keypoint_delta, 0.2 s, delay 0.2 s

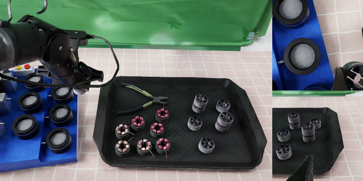R 322 383 158, -2 31 95, 100 0 2, 100. L -135 410 403, 4 90 44, 100 1 -10, 35. Camera 521, 2 73 68, 100 -2 0

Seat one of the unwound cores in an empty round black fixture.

R500500500500500500500499500 L400488543454497519477498489
